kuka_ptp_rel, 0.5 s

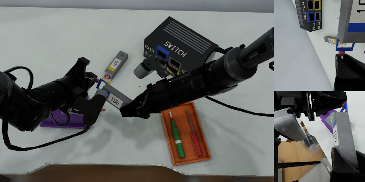R joints 27 126 -51 -81 -50 72, 257 14 147, -3 82 -57, 66 -41 -63, 24. L joints -29 116 -28 1 -47 98, 334 108 158, 68 -39 -62, -48 42 -78, 8. Camera 1 0 707, 48 -1 -88, 0 -100 1

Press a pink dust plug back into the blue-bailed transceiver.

R: PTP_REL {A1 0.01, A2 -0.01, A3 0.03, A4 0.02, A5 0.00, A6 -0.23}
R: GRIP(0.0)
L: PTP_REL {A1 -0.80, A2 0.02, A3 0.09, A4 -0.90, A5 -0.25, A6 0.24}
L: GRIP(0.0)
